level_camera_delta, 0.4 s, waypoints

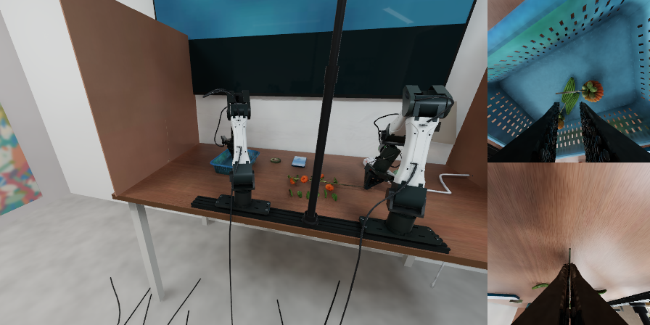R 553 438 778, -31 95 4, -16 -1 -99, 1. L -45 399 1054, -2 100 -2, 72 3 70, 31. Camera 459, 0 38 92, 100 0 0

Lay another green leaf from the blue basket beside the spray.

R500500500500500500499 L497501499500499497501
